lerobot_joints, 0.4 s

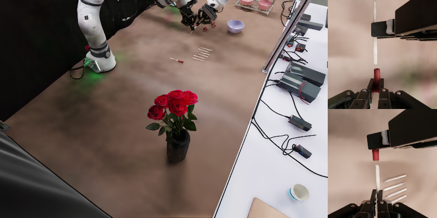R joints 48 28 13 -111 -59 140 15, 394 22 120, 54 1 -84, 84 1 54, 5. L joints 4 46 -50 -97 8 108 42, 399 113 116, -55 -11 -83, -83 -2 55, 12. Camera 847 -1140 869, -29 48 -83, 86 51 0
{"right_j1.pos": 47.7, "right_j2.pos": 27.7, "right_j3.pos": 13.3, "right_j4.pos": -110.9, "right_j5.pos": -59.2, "right_j6.pos": 140.1, "right_j7.pos": 14.6, "right_grip.pos": 6, "left_j1.pos": 3.7, "left_j2.pos": 45.5, "left_j3.pos": -50.1, "left_j4.pos": -96.9, "left_j5.pos": 7.5, "left_j6.pos": 108.3, "left_j7.pos": 41.6, "left_grip.pos": 14}

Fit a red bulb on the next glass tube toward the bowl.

{"right_j1.pos": 47.7, "right_j2.pos": 27.7, "right_j3.pos": 13.3, "right_j4.pos": -110.9, "right_j5.pos": -59.2, "right_j6.pos": 140.1, "right_j7.pos": 14.6, "right_grip.pos": 0, "left_j1.pos": 0.7, "left_j2.pos": 46.9, "left_j3.pos": -48.7, "left_j4.pos": -93.4, "left_j5.pos": 8.1, "left_j6.pos": 105.8, "left_j7.pos": 40.4, "left_grip.pos": 0}
